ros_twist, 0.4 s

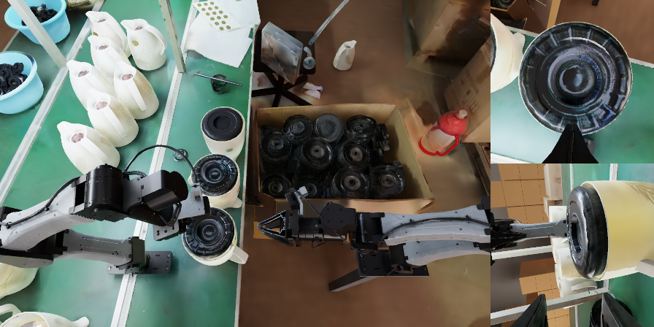R 44 8 250, 10 97 -23, -2 -23 -97, 38. L 47 196 298, 9 -39 -92, -98 -22 0, 0. Camera -162 43 950, 49 2 -87, 0 -100 -2

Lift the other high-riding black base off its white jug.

right_twist: {linear: {x: 0.000, y: -0.001, z: 0.000}, angular: {x: 0.00, y: 0.00, z: 0.01}}
right_gripper: {position: 0.037}
left_twist: {linear: {x: 0.000, y: 0.000, z: 0.000}, angular: {x: 0.00, y: 0.00, z: 0.00}}
left_gripper: {position: 0.000}
